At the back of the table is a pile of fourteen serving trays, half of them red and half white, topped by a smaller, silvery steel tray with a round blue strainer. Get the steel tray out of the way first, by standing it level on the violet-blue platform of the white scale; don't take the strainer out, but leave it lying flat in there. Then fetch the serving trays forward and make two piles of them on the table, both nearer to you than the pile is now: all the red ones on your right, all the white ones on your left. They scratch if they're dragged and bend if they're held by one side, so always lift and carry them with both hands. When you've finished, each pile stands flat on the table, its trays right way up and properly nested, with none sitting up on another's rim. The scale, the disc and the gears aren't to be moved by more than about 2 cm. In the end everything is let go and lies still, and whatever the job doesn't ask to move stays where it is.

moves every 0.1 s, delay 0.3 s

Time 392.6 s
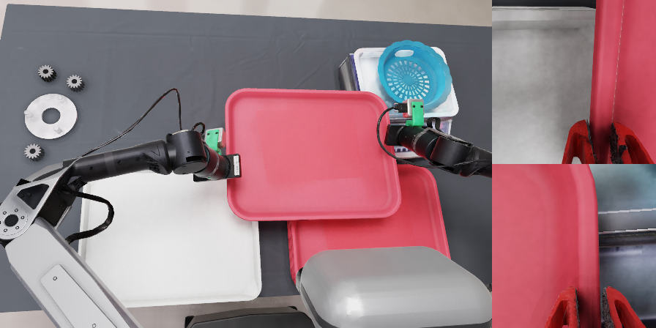C573 R623710336498581559600500503010 L516711301539592508592460503009

R513502488 L513502489
R513502488 L513502489
R513502488 L513502489
R513503488 L512502489
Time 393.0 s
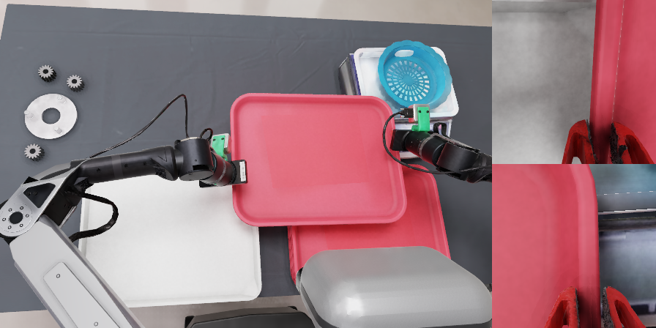C573 R627710332498581559600500503010 L520711297539592508592460503009

R512503488 L512502489
R509502492 L509502493
R509502492 L510503492
R511502490 L511503491
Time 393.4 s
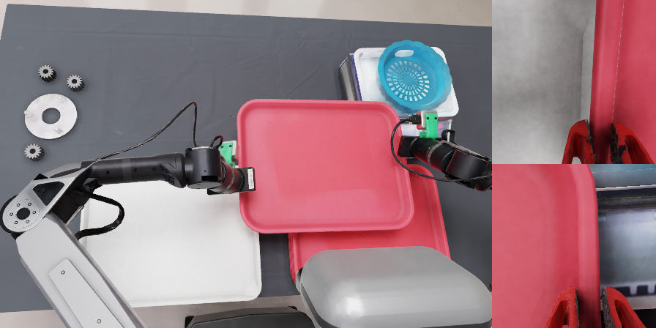C573 R631710329498581559600500503010 L524711294539592508592460503009

R513503487 L513503488
R513503487 L513503488
R512503488 L513503488
R512503488 L513503489
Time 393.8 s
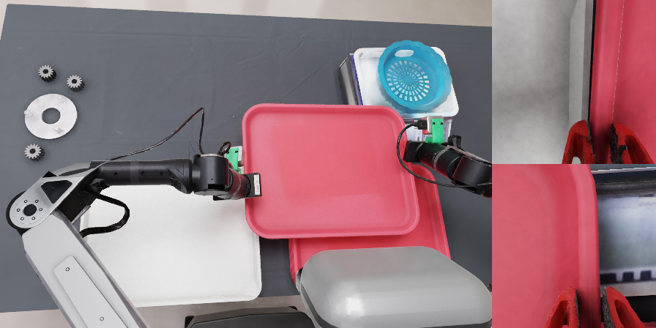C573 R635710325498581559600500503010 L528711290539592508592460503009

R513503488 L513503489
R513503487 L513503488
R509503491 L509502492
R509503491 L509503492
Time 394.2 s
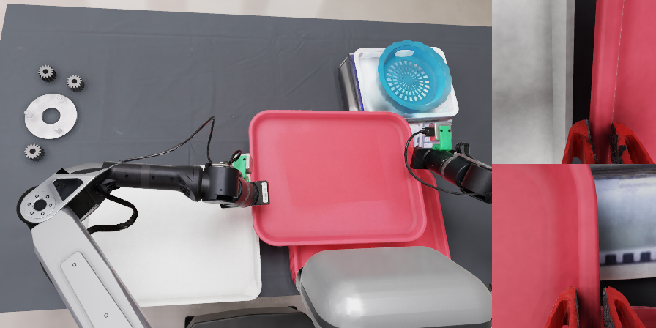C573 R639711321498581559600500503010 L532711286539592509592460503009

R510504491 L511504491
R512505488 L513505488
R512505487 L513505488
R512505487 L513505488
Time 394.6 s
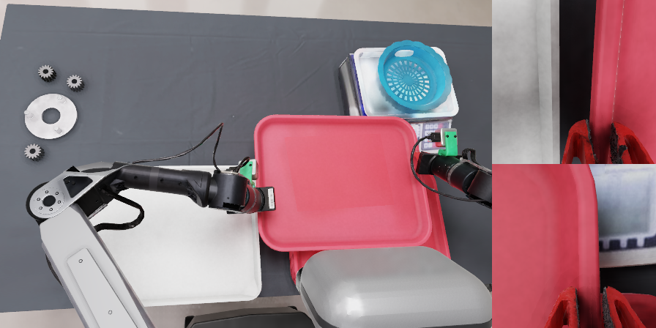C573 R642711318498581559600500503010 L535712283539592509592460503009

R513505487 L514505488
R513505487 L514505488
R512505487 L514505488
R509505490 L511504490
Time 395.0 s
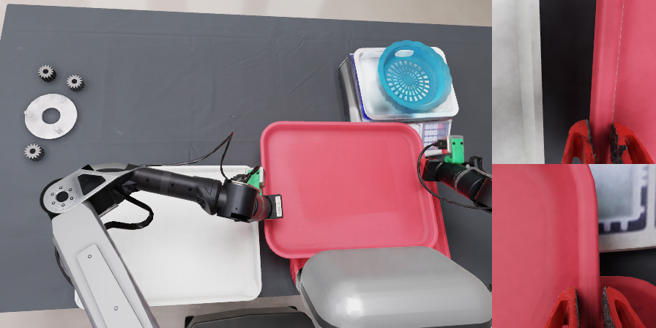C573 R646712314498581559600500503010 L539713279539592509592460503009

R509505489 L511504490
R510505488 L512504489
R512505487 L513504487
R512505487 L514504487
